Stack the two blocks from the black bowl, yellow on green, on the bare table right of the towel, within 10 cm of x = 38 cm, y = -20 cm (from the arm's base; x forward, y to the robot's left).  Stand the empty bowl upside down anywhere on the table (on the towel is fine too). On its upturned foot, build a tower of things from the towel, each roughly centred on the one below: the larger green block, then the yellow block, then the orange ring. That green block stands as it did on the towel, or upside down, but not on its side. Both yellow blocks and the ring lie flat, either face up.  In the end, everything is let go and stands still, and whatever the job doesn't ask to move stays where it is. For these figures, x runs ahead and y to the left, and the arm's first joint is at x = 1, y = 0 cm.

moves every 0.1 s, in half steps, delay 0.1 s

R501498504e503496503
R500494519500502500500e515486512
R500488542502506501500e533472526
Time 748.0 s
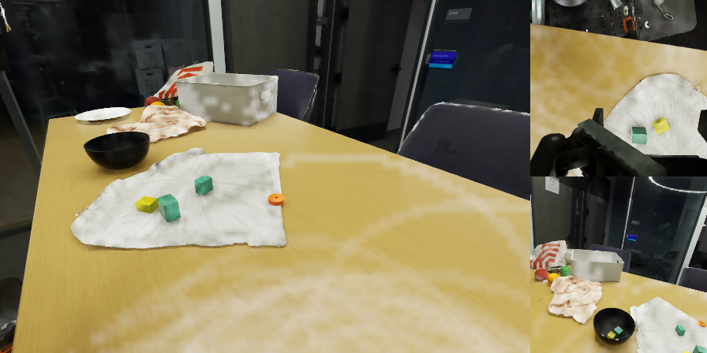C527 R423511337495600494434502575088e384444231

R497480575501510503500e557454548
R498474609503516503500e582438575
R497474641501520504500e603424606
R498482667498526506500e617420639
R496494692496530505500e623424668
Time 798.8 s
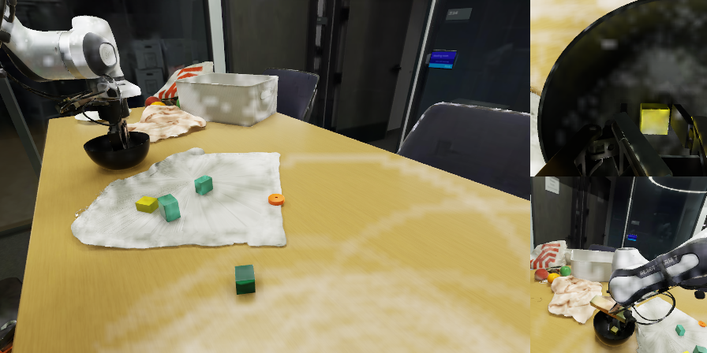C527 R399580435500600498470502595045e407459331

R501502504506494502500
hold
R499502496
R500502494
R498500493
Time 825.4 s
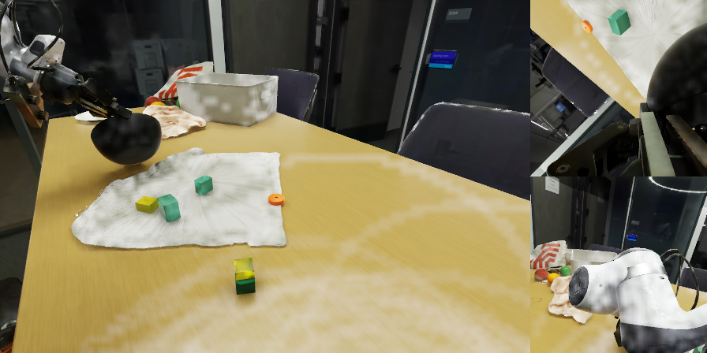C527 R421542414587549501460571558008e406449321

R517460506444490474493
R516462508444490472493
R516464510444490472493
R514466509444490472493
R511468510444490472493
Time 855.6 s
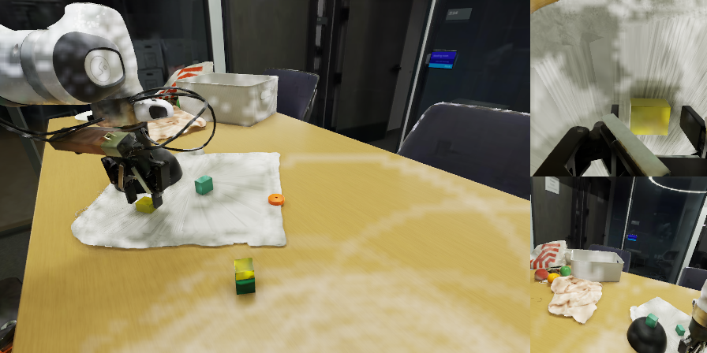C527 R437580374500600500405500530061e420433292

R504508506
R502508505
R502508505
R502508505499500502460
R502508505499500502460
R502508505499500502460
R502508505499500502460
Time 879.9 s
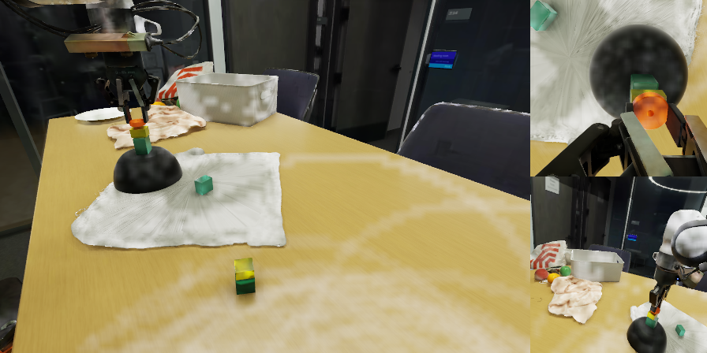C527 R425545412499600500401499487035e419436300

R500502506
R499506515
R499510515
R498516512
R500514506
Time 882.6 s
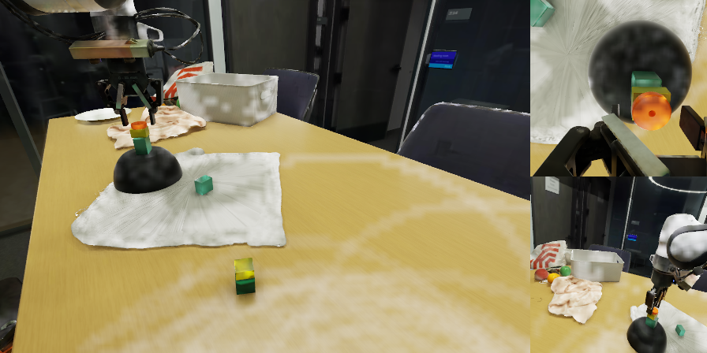C527 R425548414500600499401499488069e420437302

R501454498500500500519
R500432494500500500510
R498416487
R495410483
R494412481
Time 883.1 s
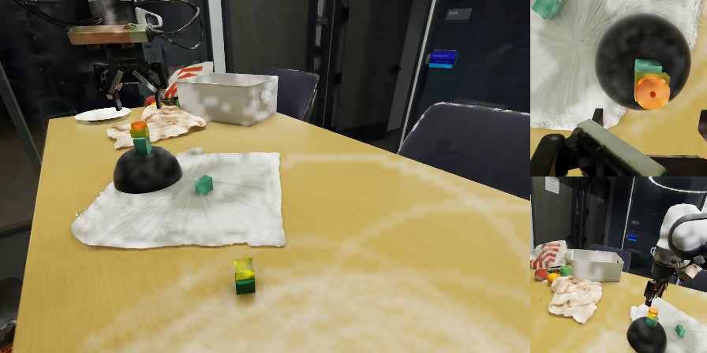C527 R426537416502600502401502488088e419436300

R490432480
R488450481496498505500
R487472483495498507500
R487486483495498507500
R489492483495498507500
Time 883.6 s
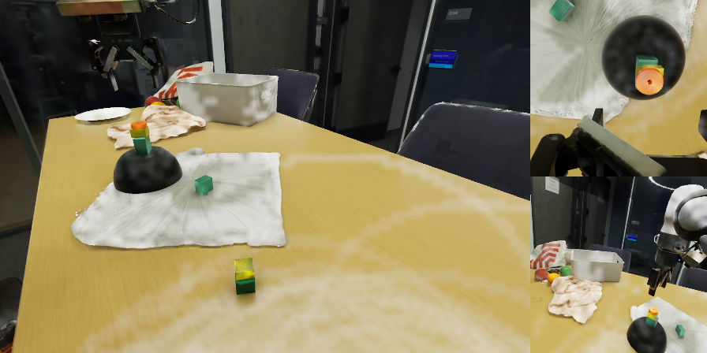C527 R426530416503600502401503489088e417435297

R489494483495498507500
R489494483495498507500
R489494483495498507500
R492492487496498505500
R495492490
R498494493
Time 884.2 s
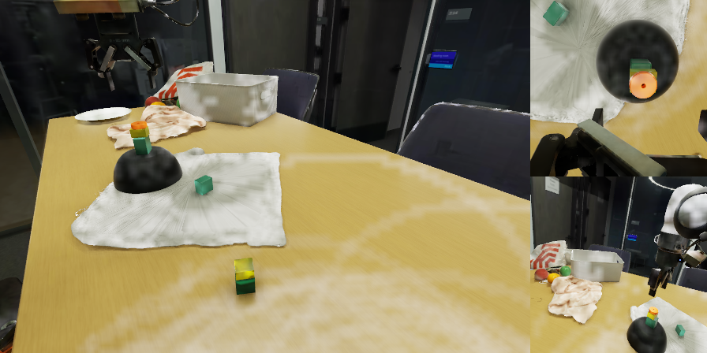C527 R425530414500600500401500489088e417435297

R499496496
hold
hold
hold
hold
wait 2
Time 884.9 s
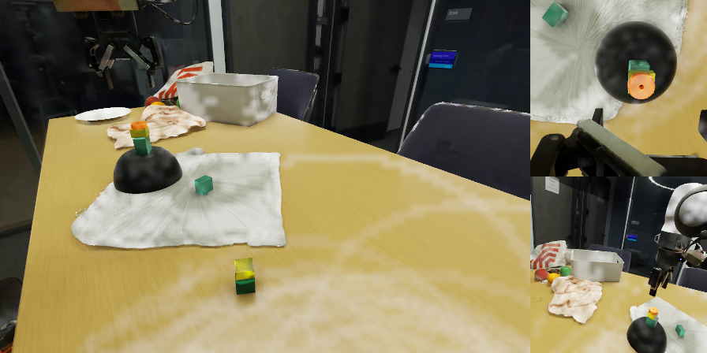C527 R425529414500600500401500488088e417435297

hold
hold
hold
hold
hold
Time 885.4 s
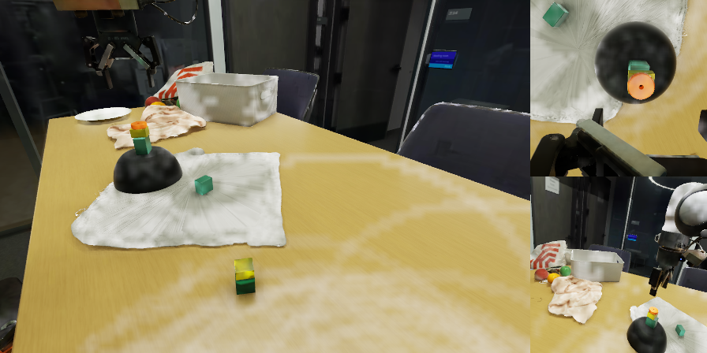C527 R425529414500600500401500488088e417435296

hold
hold
hold
hold
hold
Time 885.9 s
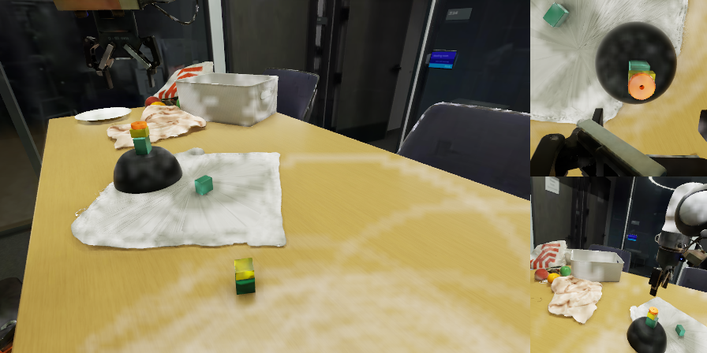C527 R425529414500600500401500488088e417435296

done
